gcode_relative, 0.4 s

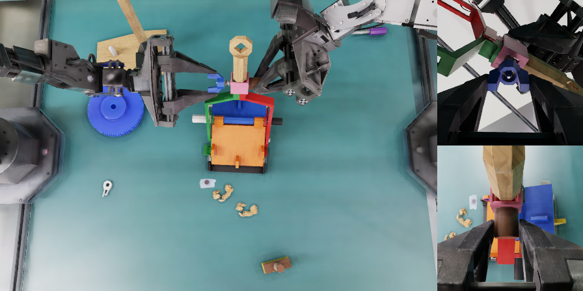R 90 -49 194, -21 71 -67, 94 -4 -33, 20. L 91 35 190, -3 -100 0, 77 -2 63, 32. Camera -156 -7 792, 22 4 -97, 0 -100 -5

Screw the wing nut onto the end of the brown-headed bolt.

T1 G91 G1 X1.0 Y-0.8 Z-0.2 A-0.1 B-0.1 C-0.1 S0.0
T2 G91 G1 X-0.3 Y-1.0 Z-0.7 A-2.2 B-43.4 C1.2 S0.0
